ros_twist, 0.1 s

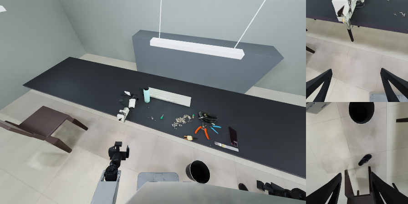R 63 -653 71, -1 0 -100, 87 -50 0, 50. L 328 299 136, 78 7 -63, -1 -99 -13, 89. Base. Camera 158 61 916, 60 0 -80, 0 -100 0

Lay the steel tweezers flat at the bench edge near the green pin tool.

right_twist: {linear: {x: 0.000, y: 0.000, z: 0.000}, angular: {x: 0.00, y: 0.00, z: 0.00}}
right_gripper: {position: 0.051}
left_twist: {linear: {x: 0.000, y: 0.000, z: 0.000}, angular: {x: 0.00, y: 0.00, z: 0.00}}
left_gripper: {position: 0.089}
cmd_vel: {linear: {x: 0.051, y: 0.006}, angular: {z: 0.05}}
